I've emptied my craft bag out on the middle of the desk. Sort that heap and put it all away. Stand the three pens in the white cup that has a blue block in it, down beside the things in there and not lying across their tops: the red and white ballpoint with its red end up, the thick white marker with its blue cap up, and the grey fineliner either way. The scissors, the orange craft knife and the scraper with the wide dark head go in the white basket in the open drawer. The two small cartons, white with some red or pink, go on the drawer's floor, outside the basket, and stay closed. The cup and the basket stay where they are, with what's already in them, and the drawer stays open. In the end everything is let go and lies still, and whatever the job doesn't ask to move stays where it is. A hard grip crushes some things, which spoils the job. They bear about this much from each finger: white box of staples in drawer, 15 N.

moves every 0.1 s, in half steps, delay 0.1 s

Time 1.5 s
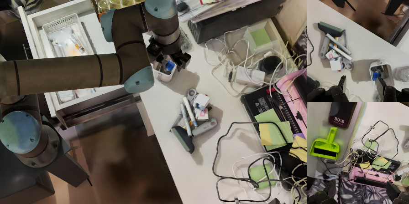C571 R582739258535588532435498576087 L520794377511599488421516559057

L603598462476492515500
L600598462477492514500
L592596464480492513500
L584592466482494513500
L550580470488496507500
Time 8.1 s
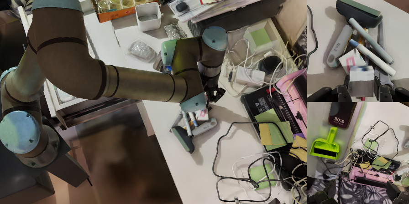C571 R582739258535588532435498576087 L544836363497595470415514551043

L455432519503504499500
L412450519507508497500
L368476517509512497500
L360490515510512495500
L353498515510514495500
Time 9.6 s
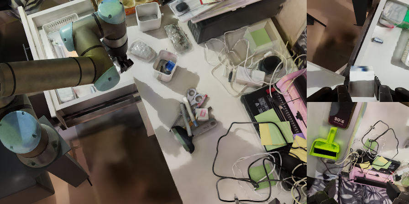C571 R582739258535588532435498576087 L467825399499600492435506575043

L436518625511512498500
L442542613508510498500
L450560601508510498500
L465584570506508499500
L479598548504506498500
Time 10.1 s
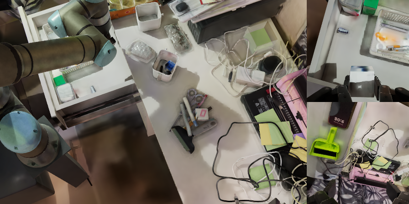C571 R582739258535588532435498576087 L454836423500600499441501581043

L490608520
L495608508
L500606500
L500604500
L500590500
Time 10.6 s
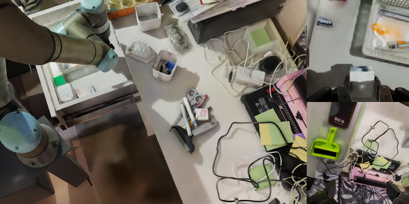C571 R582739258535588532435498576087 L453860426501600499442501582043

L500574500
L500556500
L500548500
L500526500
L500512500
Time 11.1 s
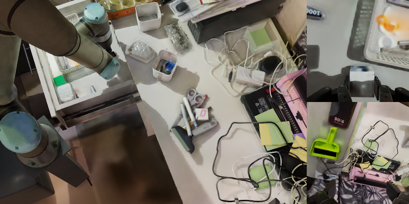C571 R582739258535588532435498576087 L453873426500600499442501582043

hold
hold
L502498501500500500510
L502498501500500500510
L502496501500500500510
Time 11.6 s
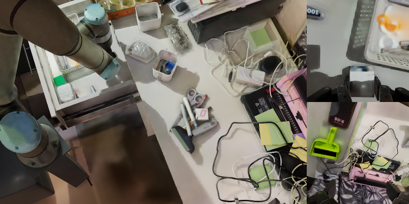C571 R582739258535588532435498576087 L453873426501600499442501582052

hold
L500470500
L500444500
L501400498
L502378497
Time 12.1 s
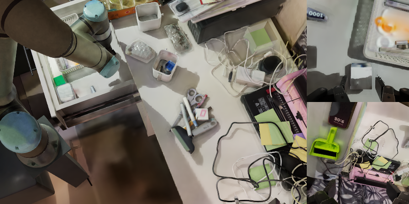C571 R582739258535588532435498576087 L453864426500600499442501582052

L514358485498494496500
L526360474493488493500
L550374449487478487500
L566390433483472482500
L586424410476462478500
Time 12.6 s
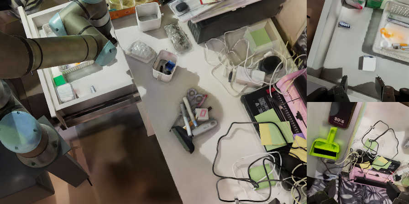C571 R582739258535588532435498576087 L460834418508599493433511574052

L594448401470458476500
L602478389465456477500
L603488391464456479500
L603498391462458481500
L603500391460458481500
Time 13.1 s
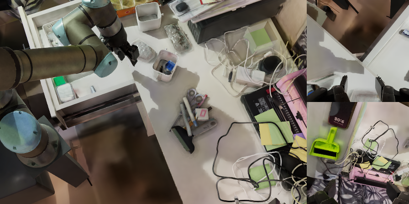C571 R582739258535588532435498576087 L483827394531591474418540540052

L603500391456460484500
L603500391455460485500
L602500389453464489500
L602500389453466489500
L596502395453470491500
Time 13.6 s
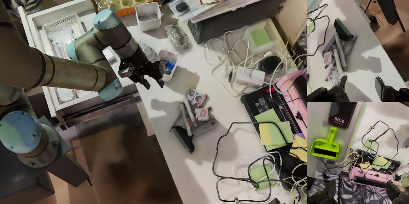C571 R582739258535588532435498576087 L508827369552574457418557497052

L591506402455472492500
L571522427472484496500
L554536449489494498500
L526528478
L510512492
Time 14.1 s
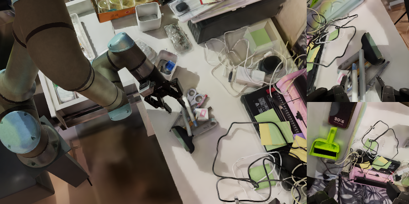C571 R582739258535588532435498576087 L523831353560563451421557476052

hold
hold
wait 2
L507506493497500505474
L512514484495500508474
L520522477495500508475
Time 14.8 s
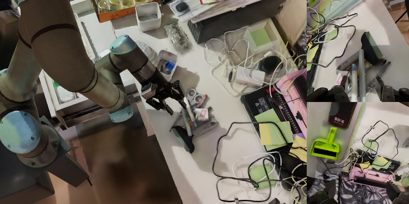C571 R582739258535588532435498576087 L524832352559563450420555475036

L521528475498500506490
L522526481
L520522484
L518518487
L517518485
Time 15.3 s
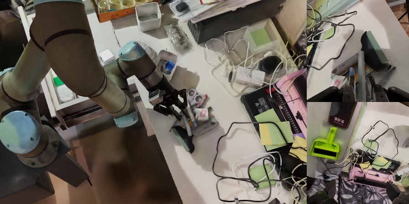C571 R582739258535588532435498576087 L528837348557564449419552475026

L511512490
L505506496
hold
hold
L502500501500500500474
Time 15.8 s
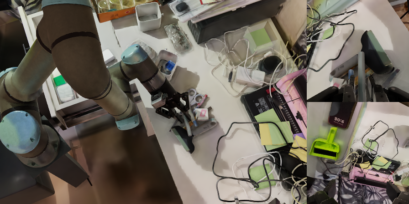C571 R582739258535588532435498576087 L529839347557564449419552475026

L502500501500500500474
L500500500500500500476
L498502499499500502488
L498502499499500502488
L500502500499500502488
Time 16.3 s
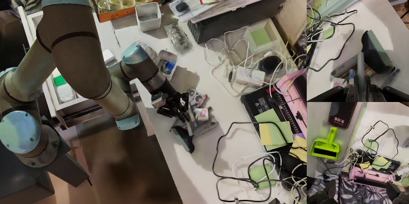C571 R582739258535588532435498576087 L529839347557564449419552475013

hold
hold
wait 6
L499472502
L499444502
L491414525521500501490
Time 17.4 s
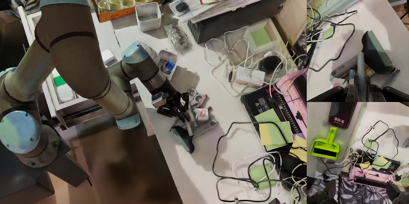C571 R582739258535588532435498576087 L529834347557565449418552474013

L483408549538498503490
L474420578561498506490
L471442590567496507490
L466456597575498510490
L466456597573498511490
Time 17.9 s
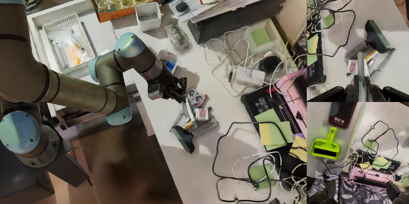C571 R582739258535588532435498576087 L524819364554583483416554496013

L466456597574498514490
L468458598572498513490
L466456597573498516490
L465456599572498518490
L466456597572498518490
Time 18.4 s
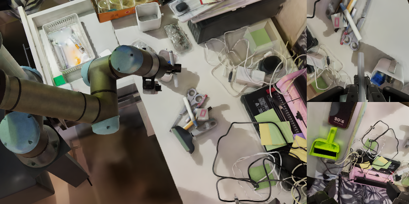C571 R582739258535588532435498576087 L516809387543583535410537522013

L466456597572498518490
L469460589567496517490
L472464584562496518490
L485502550538498510490
L495534518518500505490
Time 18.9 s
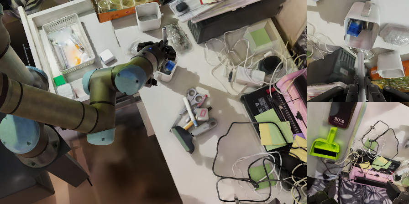C571 R582739258535588532435498576087 L509801407531561573406509532013

L501536498
L501514498
hold
hold
L501508498496486502490
L501518498492472505490
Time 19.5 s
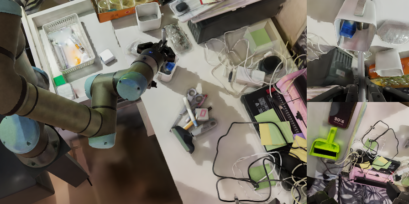C571 R582739258535588532435498576087 L509807406530560574405509531013

L503530495490450508490
L503536495492440509490
L503542492494432510490
L503544492496434509490
L503544492499444509490
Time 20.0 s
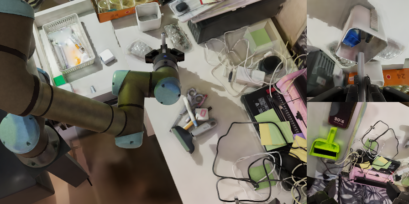C571 R582739258535588532435498576087 L510815405490566574401502485013

L503540492499456509490
L502536494500476504490
L502534494499488502490
L499522497
L502510497
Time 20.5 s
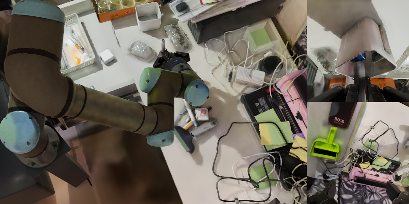C571 R582739258535588532435498576087 L510823404472565571406498465013

hold
hold
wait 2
L502498501500500500514
L500498500500500500509
L500496500500500500509
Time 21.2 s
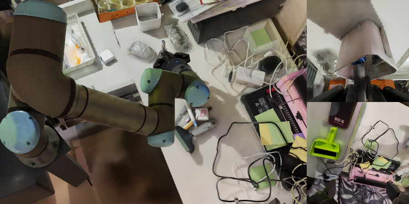C571 R582739258535588532435498576087 L510823404473565570406499465021

hold
L498470503
L498442506499498497500
L521442475490482479500
L543464444483466460500
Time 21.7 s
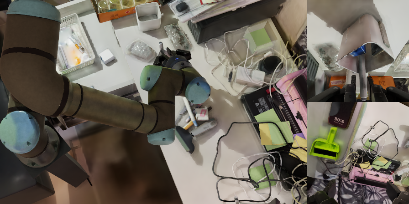C571 R582739258535588532435498576087 L511816403473567569407501462022

L561494413476452449500
L564508408473450449500
L567516403471446453500
L569518404469442456500
L568516401468438461500
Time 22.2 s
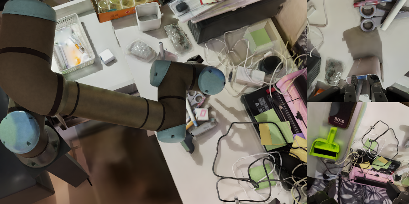C571 R582739258535588532435498576087 L526817382480589541436520426022

L568518401469438463500
L567516403467436470500
L569516404465436473500
L565520409464438479500
L561524413466440483500
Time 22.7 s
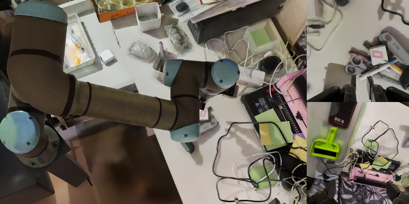C571 R582739258535588532435498576087 L541821359491599508485507401022

L535542446479464491500
L512556477492484497500
L497544501
L499520502
hold
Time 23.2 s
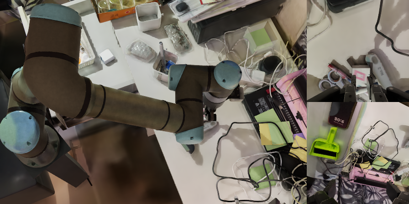C571 R582739258535588532435498576087 L545829353494600498502498400022

hold
L498520499501500498529
L495540497501500498529
L495550497500500500528
L497542498500500500516
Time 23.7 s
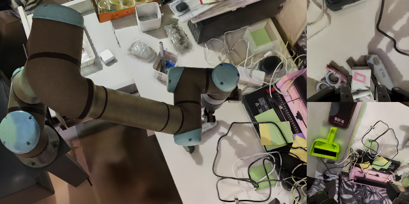C571 R582739258535588532435498576087 L545835352495600498502498400047

L498536499
L497532498
L498520499
L498508499
hold
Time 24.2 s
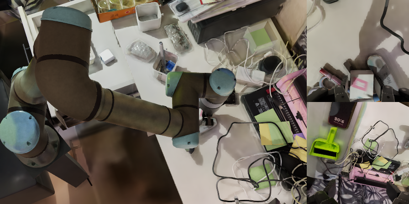C571 R582739258535588532435498576087 L544840352495600498502498400051

hold
L500500500500500500460
L500500500500500500460
L500500500500500500460
L500500500500500500460
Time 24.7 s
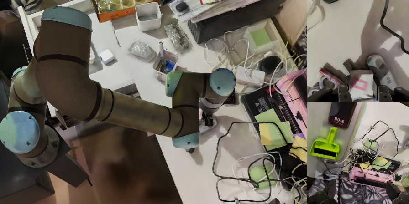C571 R582739258535588532435498576087 L544840352495600498502498400041

L500500500500500500460
L500500500500500500460
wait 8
L499470502
L499440502
L456430512498514499490
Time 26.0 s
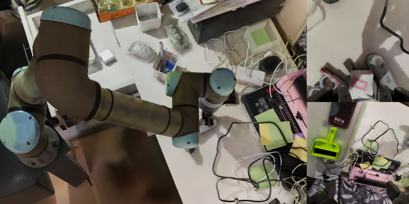C571 R582739258535588532435498576087 L544836352495600498502498400041

L415446521498528499490
L372472532499542497490
L367486533498546496490
L358498540498548496490
L360498541498548496490
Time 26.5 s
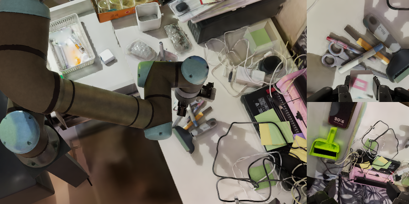C571 R582739258535588532435498576087 L518830359496600498472497404041

L362498549500548496490
L365496556500550496490
L371496567499550497490
L374498574499550497490
L383498586499548497490
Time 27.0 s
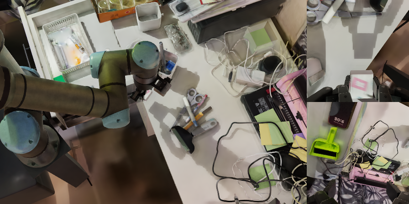C571 R582739258535588532435498576087 L487829372497600499437497423041

L386500593500548496490
L393502600499546497490
L396508600499546497490
L406526594501542498490
L413544587501540498490
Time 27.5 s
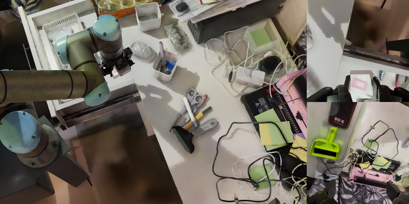C571 R582739258535588532435498576087 L462831394500600499413499451041

L435572565501530498490
L453590548498522499490
L477604521498510499490
L489606510
L498604499
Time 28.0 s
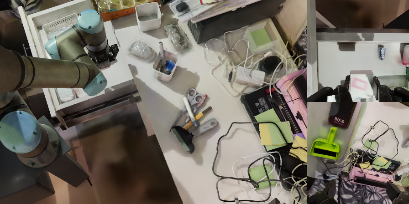C571 R582739258535588532435498576087 L453851404500600499406500465041

L500604500
L501588498
L501574498
L501554498
L500546500
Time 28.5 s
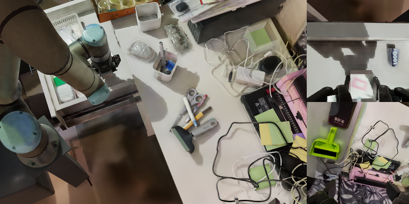C571 R582739258535588532435498576087 L452871404500600499406500465041

L500524500
L502510501
hold
hold
L502498501500500500514
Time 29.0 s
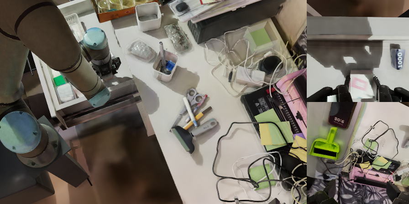C571 R582739258535588532435498576087 L452874404500600499406500465041

L502496501500500500510
L500494500500500500510
L500496500500500500505
L498472499
L498448499
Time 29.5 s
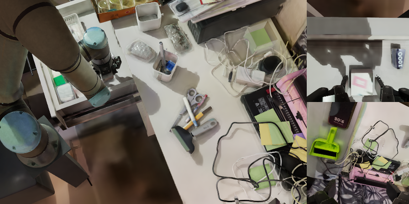C571 R582739258535588532435498576087 L453872404500600499406500465050

L498404499
L499382497500502500500
L512360493502512501500
L521360485503522502500
L543370470506542506500
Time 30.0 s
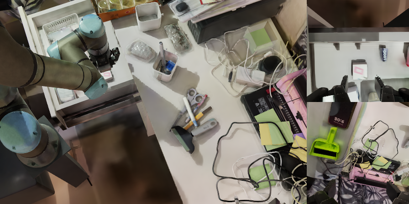C571 R582739258535588532435498576087 L454846403499600500404500471050

L556382457507556507500
L570412447507570512500
L572436447506574513500
L575464446506576516500
L575472446505576515500
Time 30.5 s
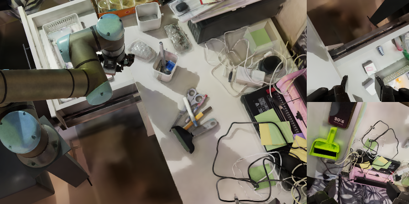C571 R582739258535588532435498576087 L469826392493599507403491523050

L573486445504576517500
L573492445503576518500
L573498445501576520500
L573498445500576522500
L573500445499574523500
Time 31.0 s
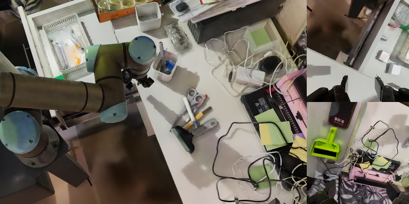C571 R582739258535588532435498576087 L487824379486598516436479574050

L573500445498574525500
L573500445495572526500
L573500445494574527500
L573500445494572527500
L573500445494572527500
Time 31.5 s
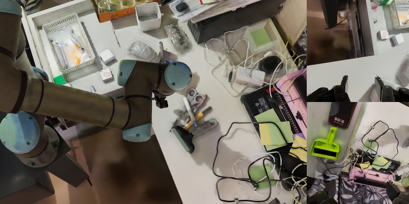C571 R582739258535588532435498576087 L504824367478595524493474596050

L573500445493570529500
L573502445491572532500
L573502445488570533500
L573500445488570533500
L573500445488568533500
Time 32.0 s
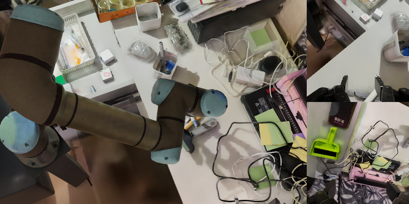C571 R582739258535588532435498576087 L521824354471591531551487585050

L573500445487568535500
L572500447485568538500
L572500447485568538500
L567506451486562536500
L561510456486558536500
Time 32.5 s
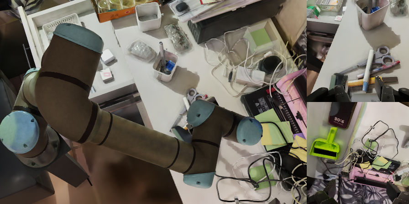C571 R582739258535588532435498576087 L539824341465585538587515546050

L527528484490534522500
L496544509496516509500
L482536517
L495512508
hold
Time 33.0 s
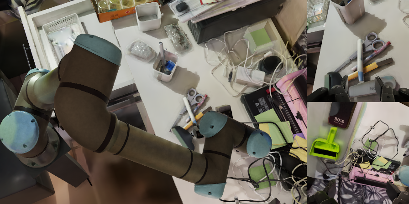C571 R582739258535588532435498576087 L541830341463583541591526531050

hold
L492514512499498497479
L485530524499496494479
L481538526499496494479
L484532521500498496495
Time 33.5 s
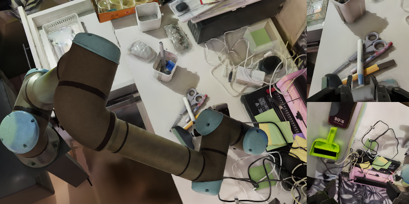C571 R582739258535588532435498576087 L539835344464584540591524533029

L488528516
L488526516
L493516507
L495510504
hold
